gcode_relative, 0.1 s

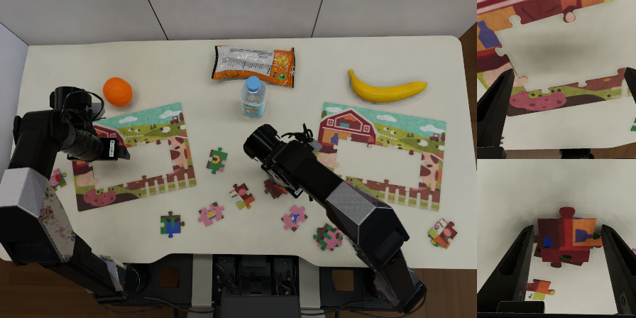R 256 -66 17, 0 0 -100, -67 -74 0, 58. L 305 357 67, 0 0 -100, 0 -100 0, 95. Camera 147 -2 849, 19 5 -98, 1 -100 -5

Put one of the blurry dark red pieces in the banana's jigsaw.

T1 G91 G1 X-0.5 Y-0.3 Z-0.4 A0.0 B0.0 C0.0 S57.0
T2 G91 G1 X0.0 Y0.0 Z0.0 A0.0 B0.0 C0.0 S95.0
